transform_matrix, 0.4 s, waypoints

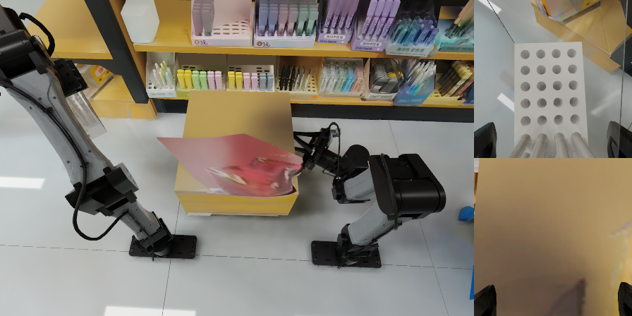R 296 -113 165, 50 86 3, 6 0 -100, 84. L 262 477 394, 47 37 -80, 61 -79 0, 76. Camera -166 40 857, 50 3 -87, 5 -100 0
right matrix: 0.862 0.057 0.504 0.296 -0.504 0.002 0.863 -0.113 0.048 -0.998 0.031 0.165; gripper: 0.084
left matrix: 0.632 0.614 0.473 0.262 0.491 -0.789 0.368 0.477 0.600 0.000 -0.800 0.394; gripper: 0.076

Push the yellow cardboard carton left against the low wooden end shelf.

right matrix: 0.930 0.078 0.360 0.272 -0.362 0.004 0.932 -0.079 0.072 -0.997 0.032 0.165
left matrix: 0.632 0.614 0.473 0.263 0.491 -0.789 0.368 0.477 0.599 0.000 -0.800 0.393; gripper: 0.068
